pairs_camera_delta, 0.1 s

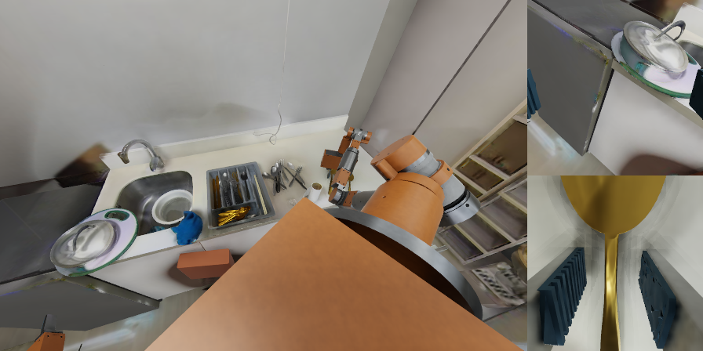R 383 4 1004, 1 68 74, 95 21 -21, 32. L -596 420 461, -65 -24 72, 61 -73 30, 88. Base. Head -45 48. Camera 765, -1 -67 -74

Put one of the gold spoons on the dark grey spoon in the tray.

R: position x=+0 y=+1 z=+2 rotation rx=-0.1 ry=-0.1 rz=+0.0 grip=-2 | L: position x=+0 y=+0 z=+0 rotation rx=-0.1 ry=+0.0 rz=+0.0 | head pan=+0.1 tilt=-0.1
